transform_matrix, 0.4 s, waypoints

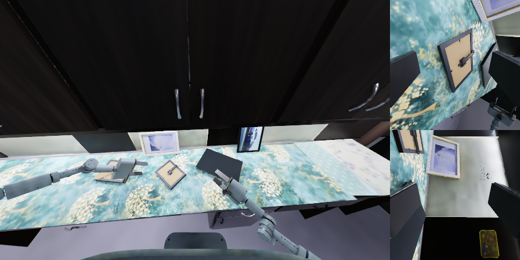R 460 -133 199, 71 71 0, 0 0 100, 88. L 562 389 118, 39 -65 -65, 37 -54 76, 88. Base. Camera 119 1 857, 77 0 -64, 0 -100 0
right matrix: -0.705 -0.002 0.709 0.460 0.709 0.001 0.705 -0.133 -0.002 1.000 0.001 0.199; gripper: 0.088
left matrix: 0.842 0.370 0.392 0.562 0.538 -0.537 -0.650 0.389 -0.030 0.759 -0.651 0.118; gripper: 0.088
base: 0.000 0.000 0.000

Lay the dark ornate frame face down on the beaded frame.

right matrix: -0.705 -0.002 0.709 0.460 0.709 0.001 0.705 -0.133 -0.002 1.000 0.000 0.199
left matrix: 0.986 0.044 0.159 0.579 0.135 -0.771 -0.623 0.305 0.095 0.636 -0.766 0.134
base: 0.000 0.000 -0.001
